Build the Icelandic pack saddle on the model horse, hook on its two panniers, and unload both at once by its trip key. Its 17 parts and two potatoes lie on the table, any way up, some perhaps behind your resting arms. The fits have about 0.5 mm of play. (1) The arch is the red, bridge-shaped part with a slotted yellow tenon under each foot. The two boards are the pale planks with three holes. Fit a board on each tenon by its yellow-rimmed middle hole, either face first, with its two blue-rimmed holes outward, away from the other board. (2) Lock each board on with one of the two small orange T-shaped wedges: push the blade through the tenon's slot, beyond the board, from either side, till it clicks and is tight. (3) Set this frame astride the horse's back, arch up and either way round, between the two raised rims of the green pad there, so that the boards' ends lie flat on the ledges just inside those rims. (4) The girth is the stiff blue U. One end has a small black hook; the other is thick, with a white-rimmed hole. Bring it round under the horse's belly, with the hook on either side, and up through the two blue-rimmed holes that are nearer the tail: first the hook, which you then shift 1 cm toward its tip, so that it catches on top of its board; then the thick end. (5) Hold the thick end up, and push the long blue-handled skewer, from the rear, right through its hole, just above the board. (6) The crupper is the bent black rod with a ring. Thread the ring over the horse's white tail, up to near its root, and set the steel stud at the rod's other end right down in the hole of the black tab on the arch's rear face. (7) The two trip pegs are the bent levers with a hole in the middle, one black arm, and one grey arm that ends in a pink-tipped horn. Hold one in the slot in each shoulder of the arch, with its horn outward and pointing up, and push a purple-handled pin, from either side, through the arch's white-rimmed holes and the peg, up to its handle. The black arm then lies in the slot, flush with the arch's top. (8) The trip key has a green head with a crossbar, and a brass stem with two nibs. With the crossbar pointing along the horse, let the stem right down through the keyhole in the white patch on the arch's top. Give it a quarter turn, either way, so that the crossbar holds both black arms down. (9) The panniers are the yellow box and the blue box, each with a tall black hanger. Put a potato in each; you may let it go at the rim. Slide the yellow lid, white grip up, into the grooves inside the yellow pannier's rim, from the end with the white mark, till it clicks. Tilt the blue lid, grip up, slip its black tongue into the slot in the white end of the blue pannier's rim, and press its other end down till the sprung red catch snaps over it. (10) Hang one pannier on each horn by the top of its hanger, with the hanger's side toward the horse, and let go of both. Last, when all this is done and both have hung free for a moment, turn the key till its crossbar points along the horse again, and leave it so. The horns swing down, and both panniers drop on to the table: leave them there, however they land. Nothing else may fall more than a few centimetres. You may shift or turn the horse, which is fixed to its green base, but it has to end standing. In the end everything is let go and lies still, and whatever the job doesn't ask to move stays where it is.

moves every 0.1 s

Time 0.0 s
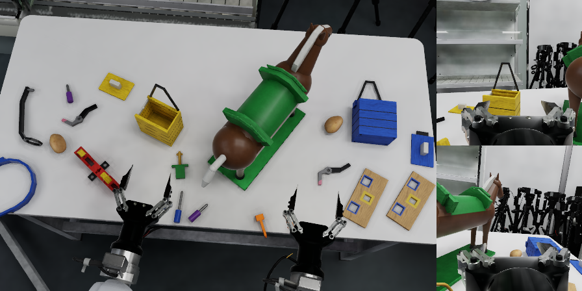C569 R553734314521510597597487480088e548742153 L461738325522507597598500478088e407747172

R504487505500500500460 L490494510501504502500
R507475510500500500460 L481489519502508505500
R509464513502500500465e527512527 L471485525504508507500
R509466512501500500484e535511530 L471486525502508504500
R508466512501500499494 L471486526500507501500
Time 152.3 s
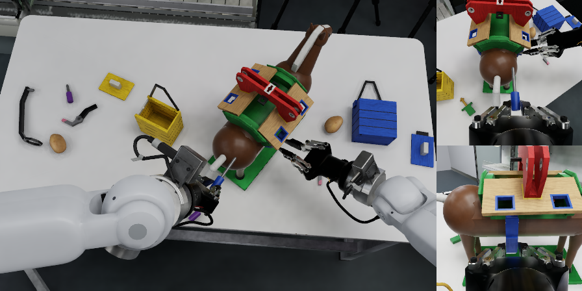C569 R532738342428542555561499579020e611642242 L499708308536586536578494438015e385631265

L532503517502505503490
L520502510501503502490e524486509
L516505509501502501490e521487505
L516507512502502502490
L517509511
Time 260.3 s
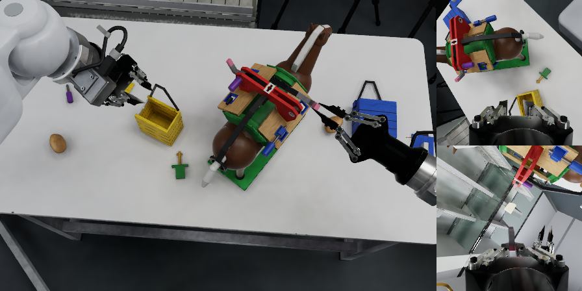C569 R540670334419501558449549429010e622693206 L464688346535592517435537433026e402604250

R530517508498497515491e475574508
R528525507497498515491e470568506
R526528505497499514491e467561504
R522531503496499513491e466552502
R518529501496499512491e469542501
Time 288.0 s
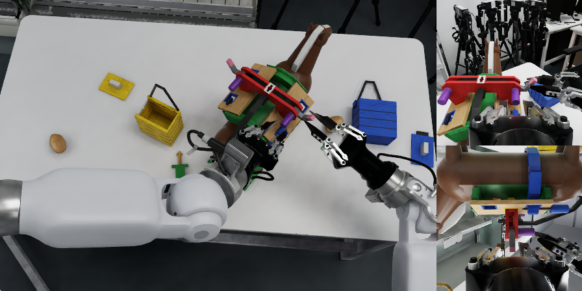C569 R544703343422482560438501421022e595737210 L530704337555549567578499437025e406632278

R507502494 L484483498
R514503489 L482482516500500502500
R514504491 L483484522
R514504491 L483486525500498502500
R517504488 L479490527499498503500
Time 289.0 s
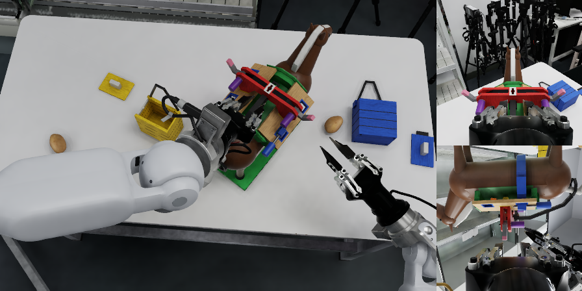C569 R553705328433478571428494431033e590739187 L519696347552553567579502438025e398629273

R497497461498510507513
R497496461499508507500
R499497468499506506500
R500497468498504506500
R501496465498503507500
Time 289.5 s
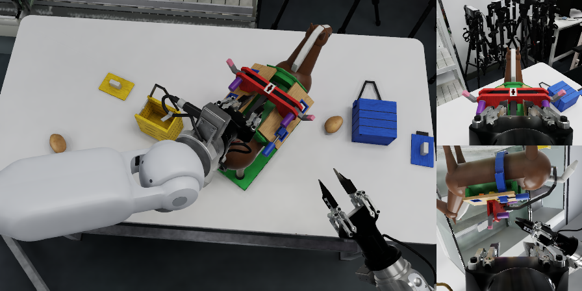C569 R552704310445473579422483440041e576739164 L519696348552553567579502438025e398629273

R501498463498503508500
R500498476499502505500
R500498476499502505500
R502496468498501508500
R502498463497501509500
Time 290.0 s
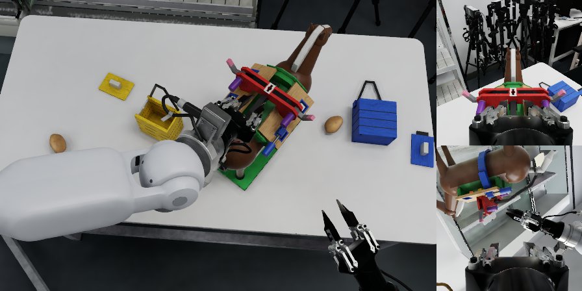C569 R552703295451468581423471443041e563733148 L519696348552553567579502438025e398629273

R501498476498501505500e494476472
R502497477497500506500e499471473
R502497469496498509500
R504498465496499511500
R505497465494498513500e494456468
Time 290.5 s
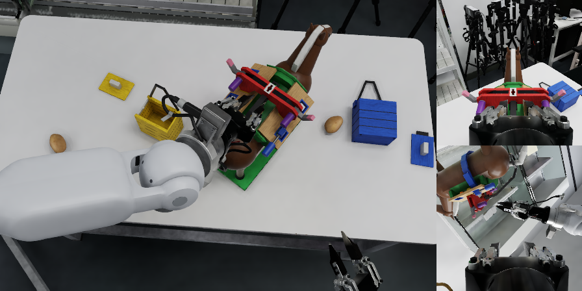C569 R553701279456463582431455443041e557719133 L519696348552553567579502438025e398629273

R506495465493496514500e503448470
R502499477495496508500
R503499481494496509500
R505496478492494514500e510460486
R505497480491493515500e517455488
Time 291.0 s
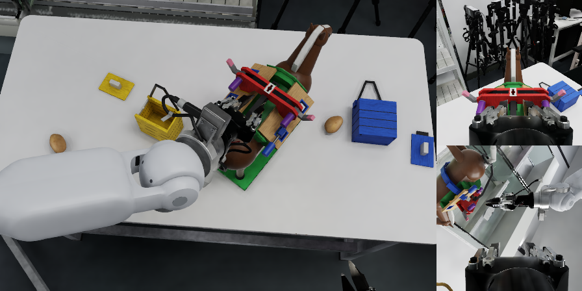C569 R556699267458462582449435444041e559700124 L519696348552553567579502438025e398629273

R503499485490492514500
R503500490490492514500
R503500493490492513500
R502500496490492513500e518474501
R501501498489493513500e519475502
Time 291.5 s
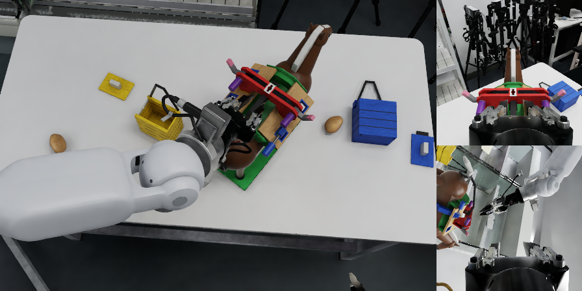C569 R557698262456464582477416451041e567687123 L519696348552553567579502438025e398629273

R499503500488492513500
R498503502489492513500
R497503505489492513500
R497504506488493513500
R495504507488493512500
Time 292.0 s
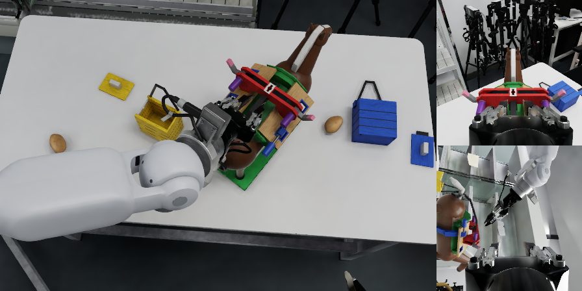C569 R556699265454469583506406468041e576678126 L519696348552553568579502438025e398629273

R494504506489493511500e528476515
R495502504493495507500e527476515
R495503504494497505500
R495503505494497506500
R494503505494496507500e520483515
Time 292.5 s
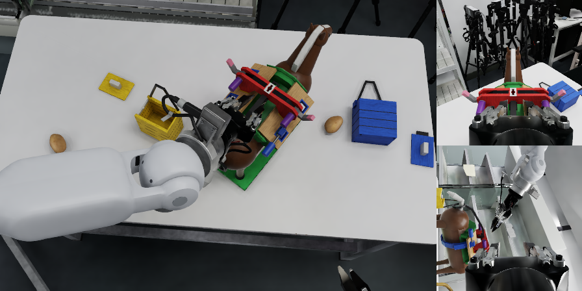C569 R555701268452472583522404481041e586670131 L519696348552553568579502438025e398629273

R494503505494496506500e523480518
R495503502495498503500
R498501500
Re503496503
Re503498503
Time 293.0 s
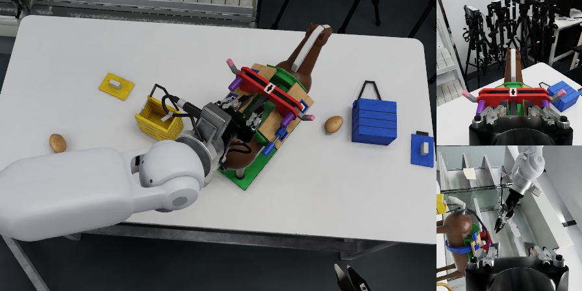C569 R554702269451474583526405486041e592665135 L519696348552553568579502438025e398629273

hold
hold
hold
R495503505495497506500
R492507511489495511500
R488509513487494513500
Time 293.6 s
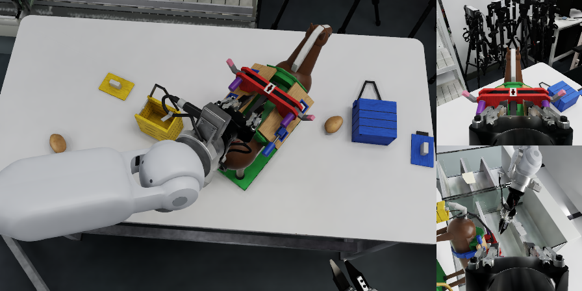C569 R552703272451477584537407496041e597663140 L519696348552553568579502438025e398629273

R487509513487495513500e528483532
R485510513486495512500e528483535
R484512514486495512500
R483511515486496512500
R481512515486497512500
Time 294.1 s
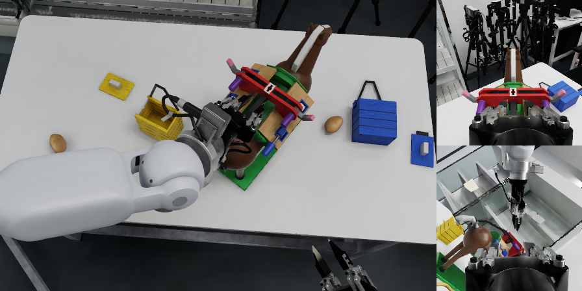C569 R546709280450486585558421521041e609659155 L519696348552553568579502438025e398629273

R480513515486497512500
R479514516485497512500
R478515516485498511500
R476515516485498511500
R474516517484499511500
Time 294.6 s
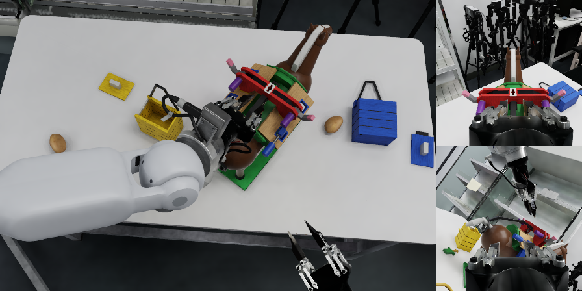C569 R536717289450498586573445541041e618661171 L519696348552553568579502438025e398629273

R473517517484500510500
R471516516485500509500
R472516516486500509500
R473515515487500508500
R475515514488501506500
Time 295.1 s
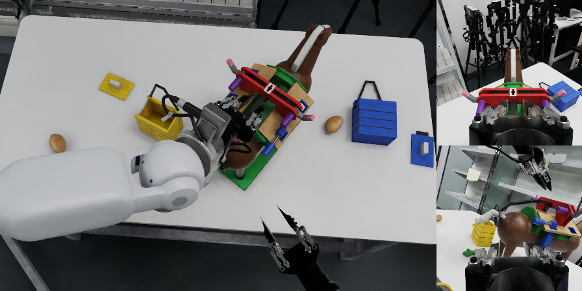C569 R524726298450513586581471551041e624668192 L519696348552553568579502438025e398629273

R477512513489502505500
R478511512490502505500
R479511511490502504500
R478513511490502503500
R477512511491502503500
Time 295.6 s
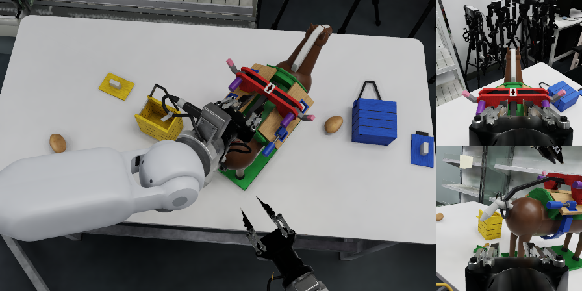C569 R513733305453526584585488551041e624674215 L519696348552553568579502438025e398629273

R477513512490502503500
R479514513490503502500
R478513513491503502500
R477515512491503502500
R478515513491504501500
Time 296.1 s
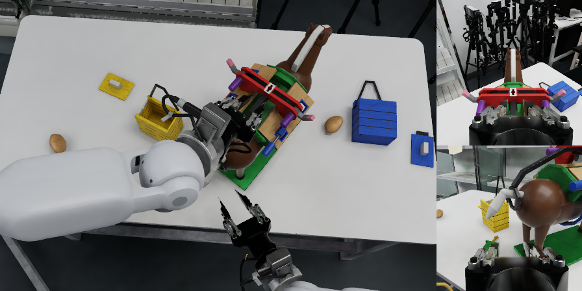C569 R502741311456540581588502547041e617678239 L519696348552553568579502438025e398629273

R477516513490504500500e474506548
R476516513490505500500e471505546
R476514514491505499500
R475516514491505500500
R475517514491508497500
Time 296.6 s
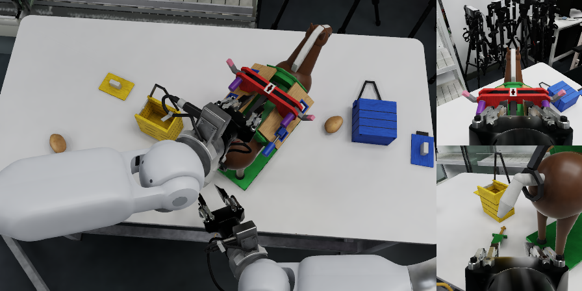C569 R490750317465555576593510536041e603682261 L519696348552553568579502438025e398629273

R476518514491511494500
R473515512492511494500
R479514511494510494500
R482511509495508495500
R487510508496507496500e464496520
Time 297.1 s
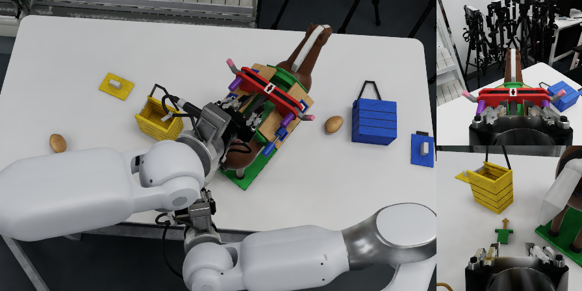C569 R479758321483568572598505519041e580688279 L519696348552553568579502438025e398629273

R490508508497506497500e469491517
R493505508498505496500
R495505506498504497500
R494504504498503498500
R496505504498503498500e482486509
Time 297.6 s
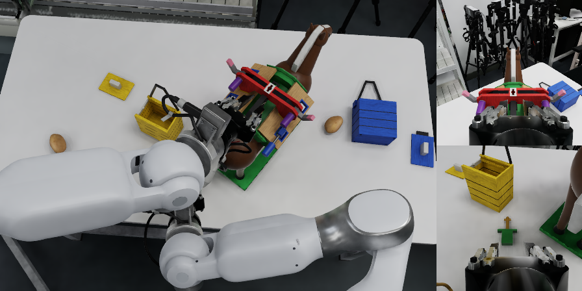C569 R475761324491572569599501511041e569686284 L519696348552553568579502438025e398629273

R494504503498503498500e480481510
R495502506499503498500
R497503504
R500501502e493491503
Re495491502
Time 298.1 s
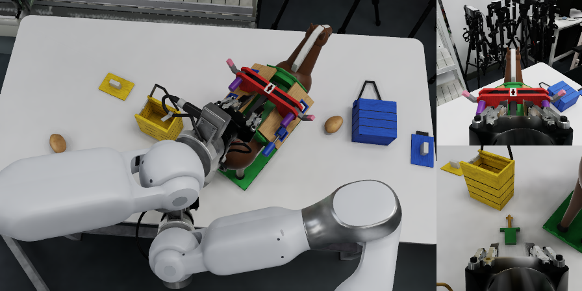C569 R473762325495573568600500508041e563681287 L519696348552553568579502438025e398629273

hold
hold
hold
R499508505
R498513510
R499515511
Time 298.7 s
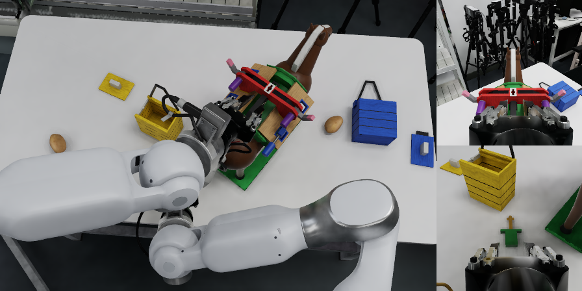C569 R473764327494573568600500508041e562681287 L519696348552553568579502438025e398629273

R500508507e493492503
R500506505e493489503
R500504508
R501506507
R501506506
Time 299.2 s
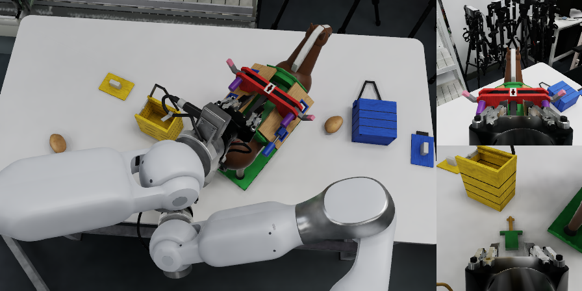C569 R473768330495573568600500508041e560679288 L519696348552553568579502438025e398629273

R500505504
R500506504e495496501
R499506505e495496502
R500503506
R501501503500500499460
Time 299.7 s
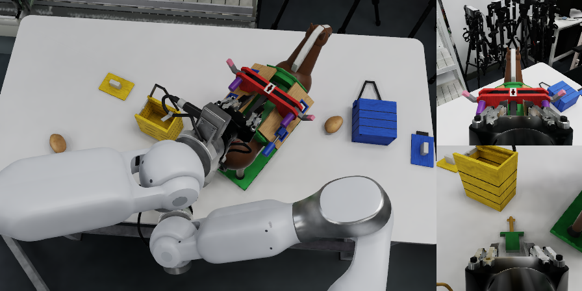C569 R472770332495573568600500508035e559679288 L519696348552553568579502438025e398629273

R501500501500500499460
R501500500500500500471
R501500501500500500477
R501500501500500500477
R501500500500500500477
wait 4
R500492500 L485503504498497499500
R500483500 L470506507497493497500
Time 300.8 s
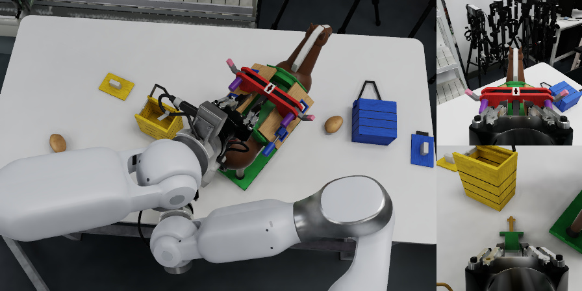C569 R473768332495574568600499508024e559678288 L515696349550553568581500441025e396629272

R499481501 L468507507497492497500
R498481501 L470508504497493497500
R499480500 L468508505496492496500
R499480501 L469508505496492497500
R492479497504497496490e487479503 L470507505497492497500
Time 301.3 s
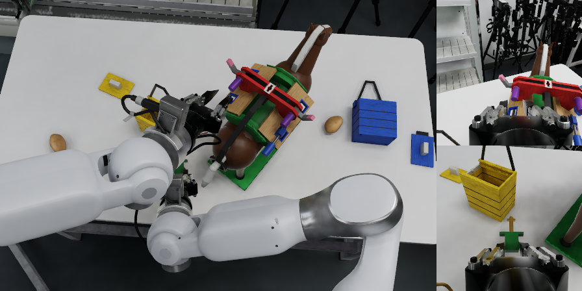C569 R473759332495573568600498509024e560672288 L500699353543554572588492453025e387633268

R486476492506494493490e475473505 L467507506497492496500
R483477491506493493490 L470507505497493497500
R489480494507493493490 L470508505497493497500
R488480493508491492490 L467508506496492496500
R489482493507491493490 L469508506496492496500
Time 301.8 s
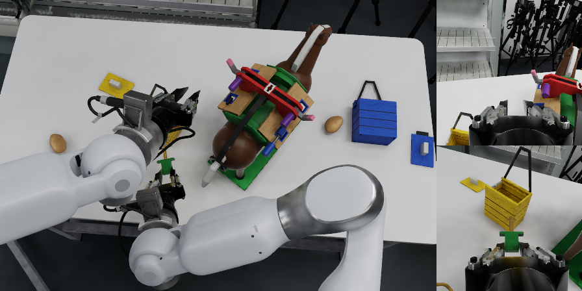C569 R466748328495565576596483521024e549661290 L484702356537556574593484466025e379636263

R491483494507491493490e484477498 L469506506497492497500
R493482495508491492490e485475497 L466507507497491496500
R493484496507491493490 L469506507497492497500
R494483496507490493490 L483504503498496498500
R495480496509487492490 L495502501
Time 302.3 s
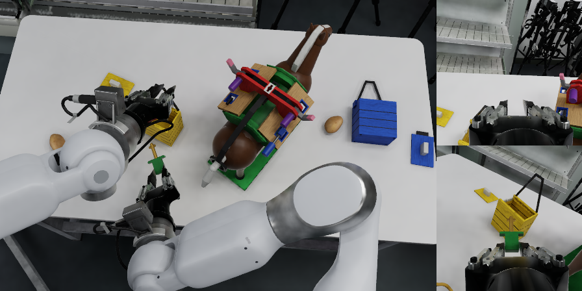C569 R463740326490556582588467533024e544651289 L473704359531558576595479477025e374639259

R494479496509485491490
R497482496509485490490
R499481498509486491490
R501483498508486491490
R502483499508485491490e521488494
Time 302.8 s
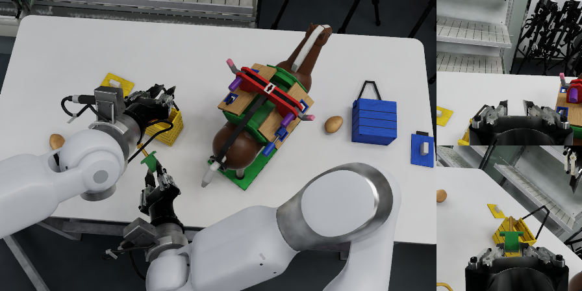C569 R461730325475546585570447548024e547640285 L473704359531558575595479477025e374639259

R502483499508485491490e527491494
R504486499507485491490
R504485500507485491490
R507484502507486490490e531484486
R507485502506485490490e535487484
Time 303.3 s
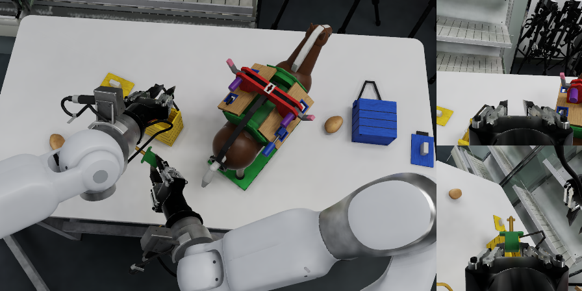C569 R463723325459541581543431557024e560632278 L472704359531558575595479477025e374639259

R508486502505485491490
R509485503506485490490
R509485504507486490490
R510485505506486490490
R510486505505485490490
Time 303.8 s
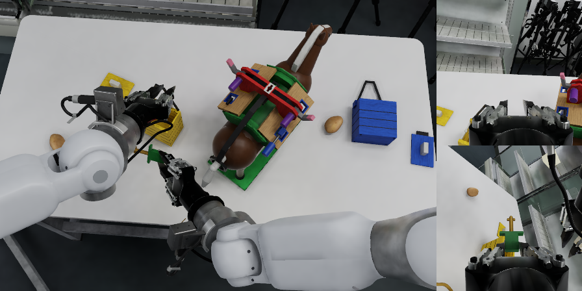C569 R467716326445544571513420559024e571620266 L472704359531558575595479477025e374639259

R512484508506486490490e518479472
R512485509506488490490
R510487509505490492490
R508489507504492493490
R505493506503496496490
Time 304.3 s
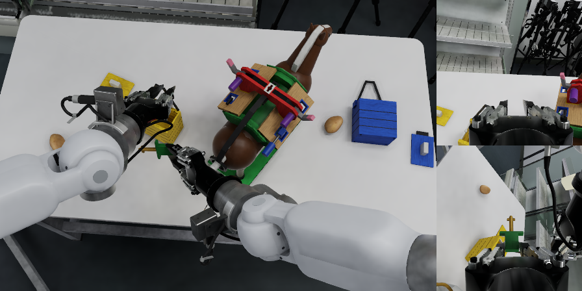C569 R471711328438548562489416554024e576611255 L472704359531558575595479477025e374639259

R503493505502497497490
R504495503502495496490
R505492505503494496490
R506493506503495496490
R505493506503495496490
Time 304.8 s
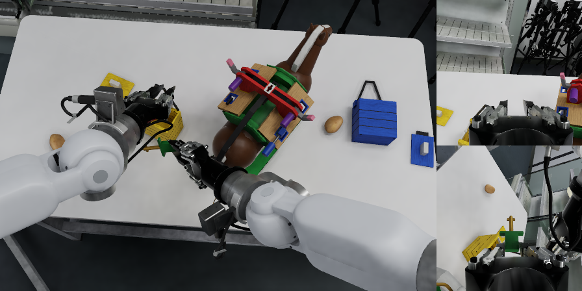C569 R473709329436551558478416549024e577609251 L472704359531558575595479477025e374639259

R503495504502497497490
R502496504
R500498502
hold
hold
R505494504502494495490
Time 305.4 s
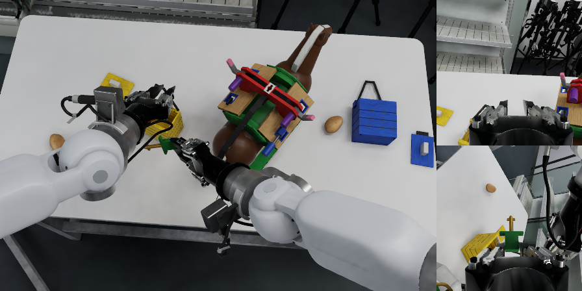C569 R474708329436552556473416548024e577607249 L472704359531558575595479477025e374639259

R510490505504488490490
R514485511506487489490
R515485511506488488490
R516485512507488488490
R515485512507487488490
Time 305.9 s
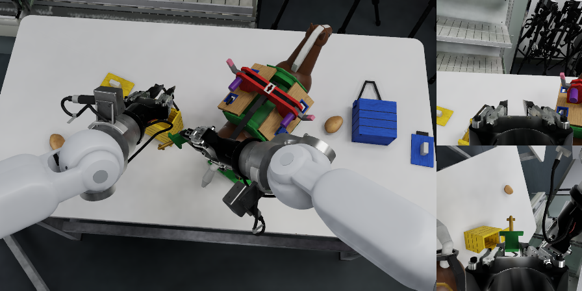C569 R481702332436562545446422530024e576602242 L472704359531558575595479477025e374639259

R516487512506488487490
R516485512507488487490
R516485512507488488490e499497495
R517486513507489488490
R516485513508489488490
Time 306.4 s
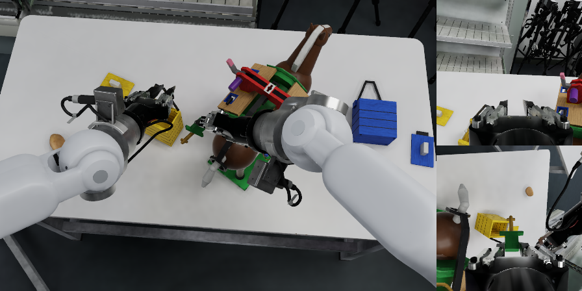C569 R490697336442572538424436508024e574600239 L472704359531558575595479477025e374639259

R516485513509488488490
R517485513509488488490
R516485513508488489490
R515485513509488490490e506503500
R516486513509488490490
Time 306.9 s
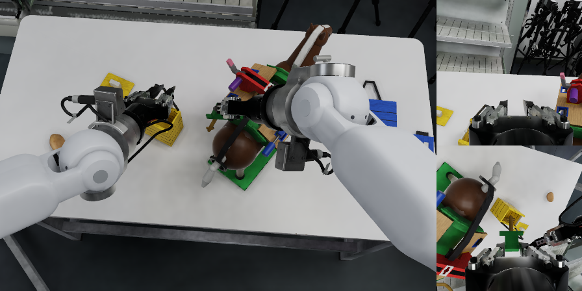C569 R500690342451579537413455480024e574600238 L472704359531558575595479477025e374639259

R515488511509489492490
R514488512509490493490
R514490510508490493490
R513490511508490493490e500499498
R513490511508490495490e498498497
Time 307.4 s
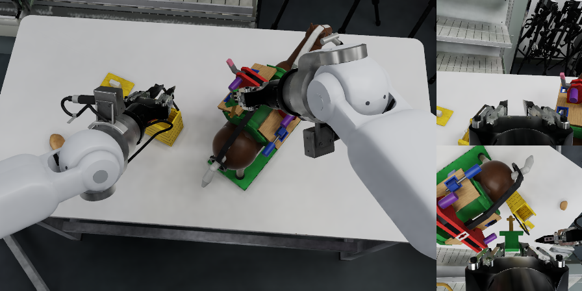C569 R507685347455580540414473457024e578601238 L472704359531558575595479477025e374639259

R515491511508490495490
R516491511508490496490
R514492511508490496490e500499498
R513492511508489497490e495496498
R515492511509489497490
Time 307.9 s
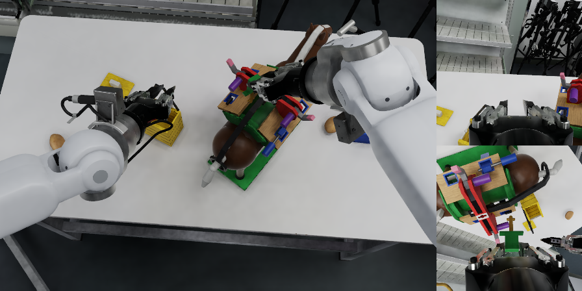C569 R515681352453577543423488438024e578601237 L472704359531558575595479477025e374639259

R517492514509489498490
R516493513508488499490e506506504
R516495513508487501490e506507507
R516497513507489501490
R514500510505492501490
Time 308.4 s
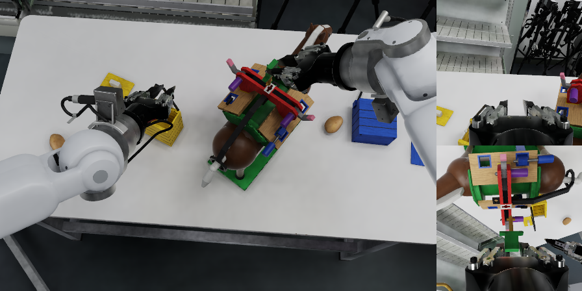C569 R523678358445571543438499422024e583605239 L472704359531558575595479477025e374639259

R506504505502496501490
R502508502
R499509500
R500509500
R500509499
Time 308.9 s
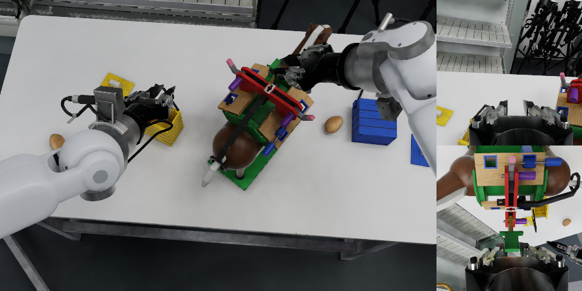C569 R524681359443571543440500420024e584607241 L472704359531558575595479477025e374639259

R500510499
R499509499
R500506499
R500503499
hold
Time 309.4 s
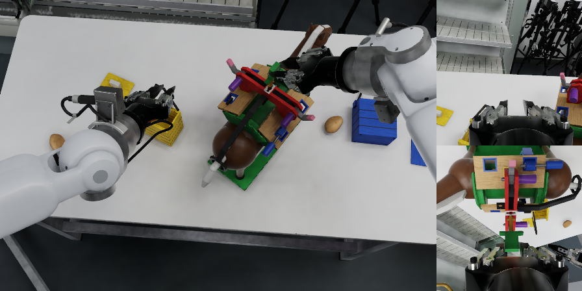C569 R524683359443571542440499420024e584607241 L472704359531558575595479477025e374639259

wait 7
R500503500
R500506499501500501490
R500507499
R500506499
R500505500
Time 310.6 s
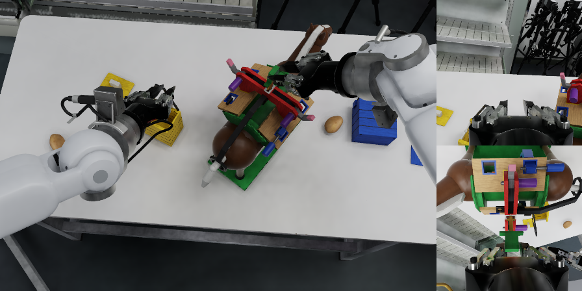C569 R524686358443570543440500420024e585608241 L472704359531558575595479477025e374639259

R500505500
R500505500
R500505500
R500503500
hold
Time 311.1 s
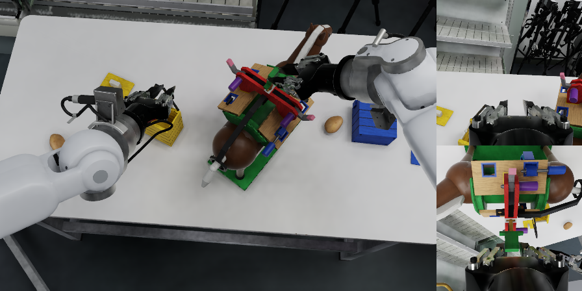C569 R524688358443570543440500420024e586609242 L472704359531558575595479477025e374639259

hold
hold
R500503500
R499507500500500499490
R499510500
R500510500
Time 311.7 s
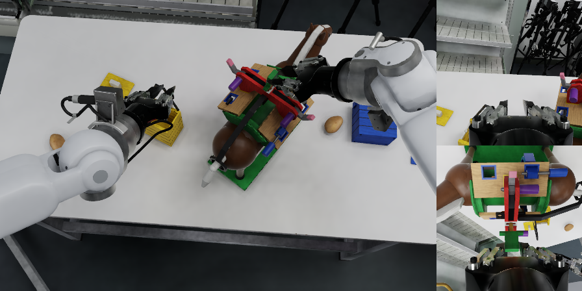C569 R524691359443570543440500420024e586609243 L472704359531558575595479477025e374639259

R500507500
R500506500
R500506500
R500507500
R500507500
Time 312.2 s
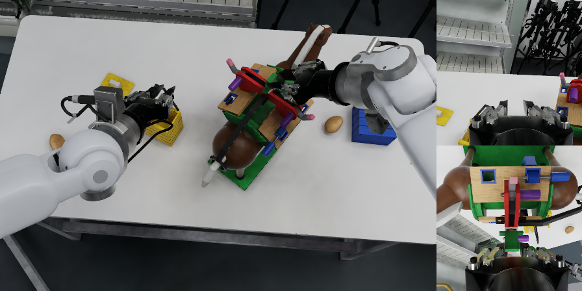C569 R524694359443570543440500420024e586610244 L472704359531558575595479477025e374639259

R500506500
R500504500
hold
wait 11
R501501500500508500490
R501501500500515500490
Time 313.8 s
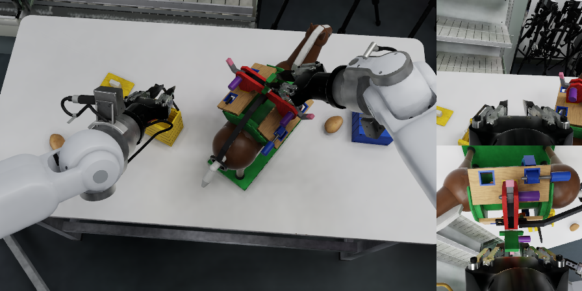C569 R524695359446570548434500425024e586609243 L472704359531558575595479477025e374639259

R501502498499516499490
R501502498499516499490
R501502498500516499490
R501501498500515499490
R501502498499515499490
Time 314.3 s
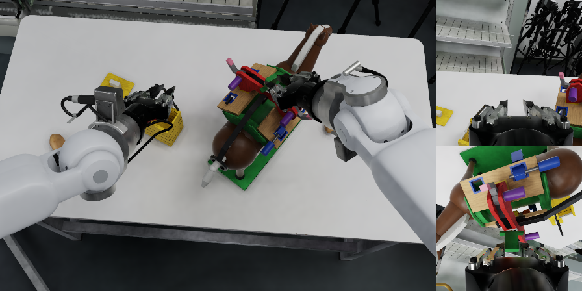C569 R524695359463570561414499449024e584605238 L472704359531558575595479477025e374639259

R501501498499516499490
R501501498500517498490
R501501498500517499490
R501501498499517499490
R501501498499518499490
